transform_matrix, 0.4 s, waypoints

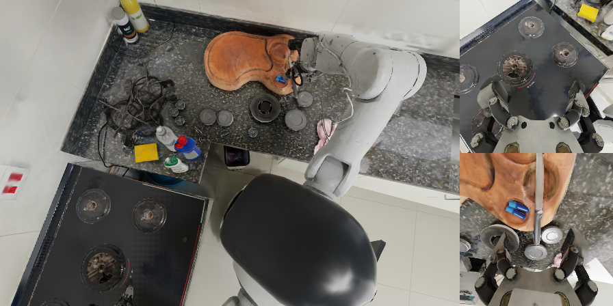R 253 -603 103, 12 -14 -98, -76 -65 0, 108. L 354 447 179, 74 -32 -59, -37 -93 4, 120. Camera 197 -8 1010, 11 -17 -98, -83 -56 0
right matrix: 0.637 -0.762 0.119 0.253 -0.749 -0.648 -0.138 -0.603 0.183 -0.001 -0.983 0.103; gripper: 0.108
left matrix: 0.556 -0.374 0.743 0.354 -0.193 -0.927 -0.322 0.447 0.809 0.035 -0.587 0.179; gripper: 0.120

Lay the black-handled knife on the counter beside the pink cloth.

right matrix: 0.639 -0.761 0.116 0.251 -0.748 -0.649 -0.136 -0.601 0.179 0.000 -0.984 0.064; gripper: 0.037
